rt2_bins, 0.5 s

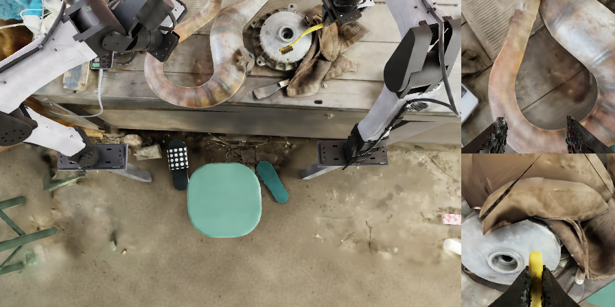R 351 -303 145, 5 18 -98, -90 -42 -12, 9. L 251 124 240, 49 -22 -84, -60 -78 -15, 45. Camera -168 -30 904, 19 0 -98, -1 -100 -1

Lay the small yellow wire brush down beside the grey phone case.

0 122 176 130 131 126 123 255 127 95 118 132 124 113 134
